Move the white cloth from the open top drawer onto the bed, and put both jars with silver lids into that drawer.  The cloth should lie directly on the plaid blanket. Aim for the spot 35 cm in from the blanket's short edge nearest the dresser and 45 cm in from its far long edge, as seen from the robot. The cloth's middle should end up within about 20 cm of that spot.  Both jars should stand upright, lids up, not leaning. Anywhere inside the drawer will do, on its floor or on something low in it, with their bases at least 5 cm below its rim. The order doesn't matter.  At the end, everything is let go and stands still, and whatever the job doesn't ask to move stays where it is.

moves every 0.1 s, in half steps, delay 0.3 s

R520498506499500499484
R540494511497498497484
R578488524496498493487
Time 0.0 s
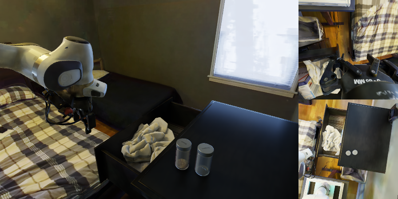C526 R430604396482597513427478565088e395518279

R609482536494496492500
R639480548493494490500
R655480554490492490500
R665490558487490490500
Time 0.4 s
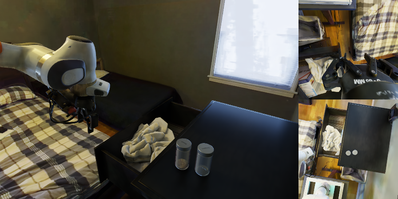C526 R437603397485598513427480565073e398518283

R668498561486490489500
R663512561487492490500
R657520561487492490500
R641528554487492490500
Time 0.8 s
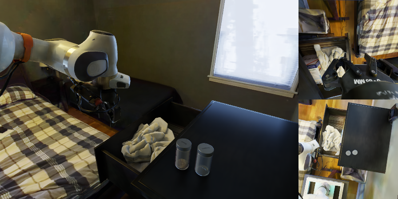C526 R460601404491599509424487564073e406518295

R627530548489492491500
R605530540490492493500
R589526536492494494500
R569520527493494496500
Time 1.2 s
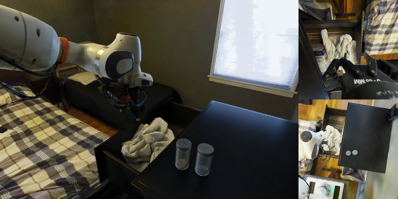C526 R481606411496600505423494563073e417520308

R555514521493494496500
R538504513494496497500
R524496507497496497500
R516490501
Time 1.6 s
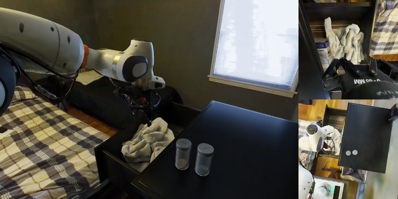C526 R491612415498600502421498562073e424524316

R513488499
R511488497
R510490496
R508492497
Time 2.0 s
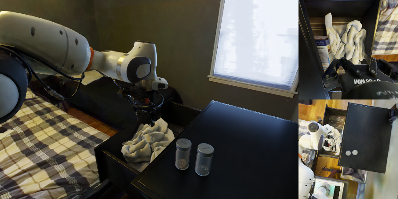C526 R493612416499600501421498562073e425525318

R504496499
hold
hold
hold
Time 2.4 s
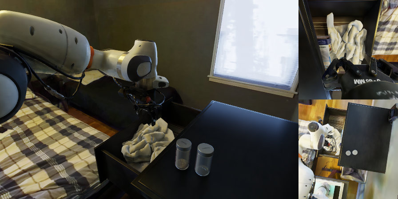C526 R494611416500600501421499561073e425525318

hold
hold
hold
hold
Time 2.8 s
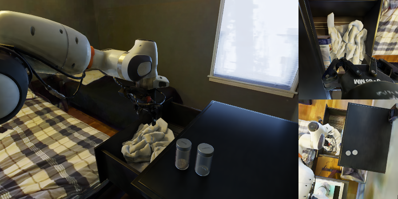C526 R494611416500600500420499560073e426526319

R504518499
R510536496
R514564494
R518586493
R517598494
R513600493
R507588493
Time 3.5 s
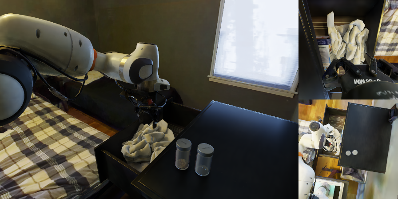C526 R496617415499600499420500560073e427527321

R503578494
R501564496
R500562494
R499564493
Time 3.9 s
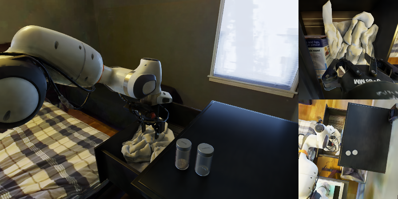C526 R498630415499600499420500560073e430529323

R500566492
R499558490
R499552490
R497548489
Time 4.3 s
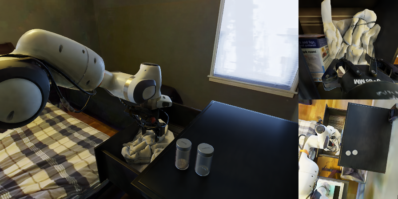C526 R498633416499600500420499560073e430529324

R497546489
R496546487
R496544487
R496544487
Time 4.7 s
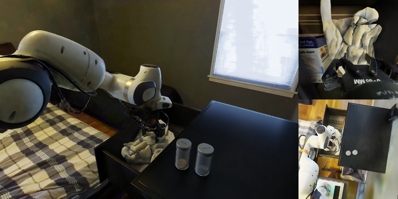C526 R498634416500600500420499560073e431530324

R496544487
R496544487
R496544487
R496544487
R496542487500502500460
R496542487500502500460
R496542487500502500460
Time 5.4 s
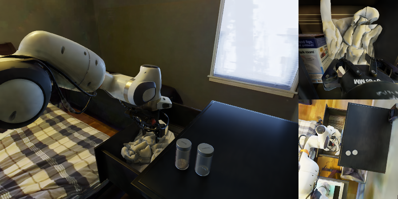C526 R498634416500600500420499560073e431530324

R497544483499502501460
R497546480497502500460
R497548480497502500460
R497548480497502500460
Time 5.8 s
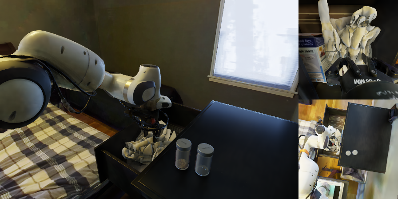C526 R498634417500600501420499560043e431530324

R497548480497502500460
R497548480
R497548480
R497548480
